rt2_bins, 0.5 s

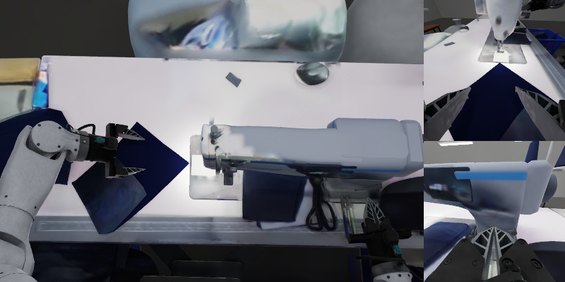R 257 -400 116, 97 9 -24, 10 -100 0, 0. L 384 178 43, 8 -81 -59, -100 -10 0, 83. Camera 95 -22 1112, 30 1 -95, 2 -100 0

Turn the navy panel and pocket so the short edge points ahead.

0 130 128 123 128 126 126 255 128 125 123 128 128 122 0
